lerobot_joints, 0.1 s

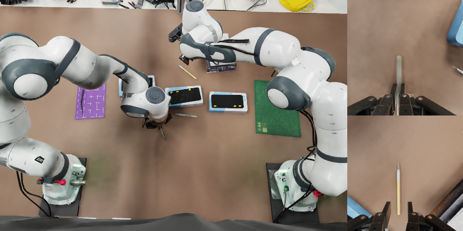R joints 41 46 1 -76 -1 122 -8, 552 -36 105, 0 -1 -100, 75 -66 1, 30. L joints -17 27 -41 -138 42 152 -119, 224 104 13, 1 1 -100, 45 -90 0, 8. Camera -150 25 1118, 36 1 -93, 3 -100 0
{"right_j1.pos": 41.0, "right_j2.pos": 45.7, "right_j3.pos": 0.9, "right_j4.pos": -76.1, "right_j5.pos": -0.9, "right_j6.pos": 121.6, "right_j7.pos": -8.1, "right_grip.pos": 34, "left_j1.pos": -16.8, "left_j2.pos": 27.2, "left_j3.pos": -40.6, "left_j4.pos": -137.6, "left_j5.pos": 42.4, "left_j6.pos": 152.2, "left_j7.pos": -119.3, "left_grip.pos": 9}

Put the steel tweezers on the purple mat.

{"right_j1.pos": 41.0, "right_j2.pos": 45.7, "right_j3.pos": 0.9, "right_j4.pos": -76.1, "right_j5.pos": -0.9, "right_j6.pos": 121.6, "right_j7.pos": -8.1, "right_grip.pos": 34, "left_j1.pos": -16.4, "left_j2.pos": 26.7, "left_j3.pos": -41.2, "left_j4.pos": -137.9, "left_j5.pos": 41.9, "left_j6.pos": 152.0, "left_j7.pos": -119.0, "left_grip.pos": 0}
